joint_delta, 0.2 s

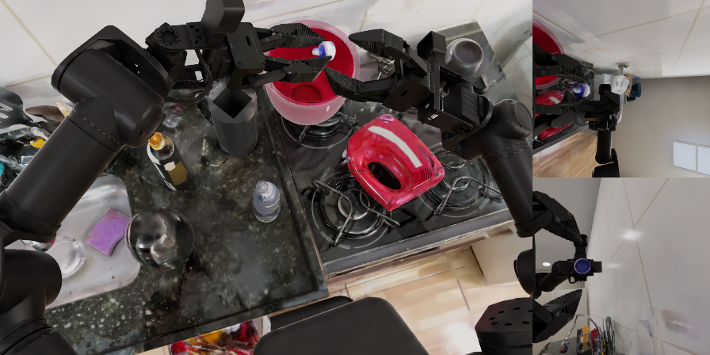R joints -20 -45 8 -89 -165 53 -10, 511 -168 547, 48 82 31, 0 35 -94, 83. L joints -94 28 -79 -83 76 25 -39, 515 -155 552, 0 -95 -32, -100 0 -1, 29. Camera 156 45 1170, 28 -8 -95, -28 -96 0

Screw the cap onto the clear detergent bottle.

R500500500500500500500499 L497513500493500502493471
